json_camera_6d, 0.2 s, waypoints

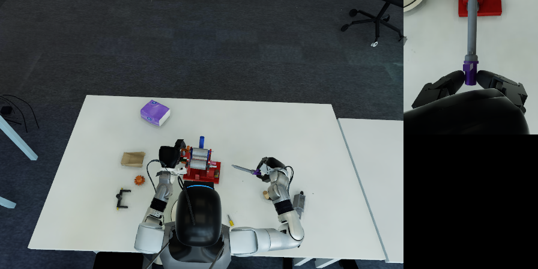R 244 166 1053, -53 44 72, 14 -79 59, 16, tips -13 73 128, -14 98 125, -50 43 60. L -81 67 1065, 42 -18 89, 15 -95 -27, 18, tips 5 69 123, 8 94 129, 45 40 55. Camera 1053, 3 -56 -83
{"right": {"position": [0.244, 0.166, 1.053], "rotation": [-0.834, -0.418, -0.361, 0.142, -0.794, 0.591], "gripper": 0.016, "thumb": [-0.013, 0.073, 0.128], "index": [-0.014, 0.098, 0.125], "middle": [-0.050, 0.043, 0.060]}, "left": {"position": [-0.081, 0.067, 1.065], "rotation": [-0.892, -0.250, 0.376, 0.155, -0.952, -0.265], "gripper": 0.018, "thumb": [0.005, 0.069, 0.123], "index": [0.008, 0.094, 0.129], "middle": [0.045, 0.040, 0.055]}}

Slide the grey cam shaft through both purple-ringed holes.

{"right": {"position": [0.210, 0.127, 1.064], "rotation": [-0.883, -0.345, -0.319, 0.105, -0.806, 0.582], "gripper": 0.000, "thumb": [-0.013, 0.073, 0.128], "index": [-0.014, 0.098, 0.125], "middle": [-0.050, 0.043, 0.060]}, "left": {"position": [-0.081, 0.067, 1.065], "rotation": [-0.892, -0.255, 0.373, 0.161, -0.951, -0.265], "gripper": 0.000, "thumb": [0.005, 0.069, 0.123], "index": [0.008, 0.094, 0.129], "middle": [0.045, 0.040, 0.055]}}
